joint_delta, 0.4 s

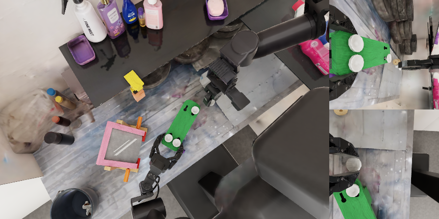R joints -71 -51 103 -113 30 -25 68, 257 -148 118, -13 3 -99, -4 100 4, 35. L joints 31 22 -7 -89 -2 -27 -46, 216 85 57, 40 -84 -36, -90 -43 0, 84. Camera 188 155 950, 18 -12 -98, -56 -83 0

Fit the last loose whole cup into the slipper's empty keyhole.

R497678444585530402562465 L500500500500500500500459
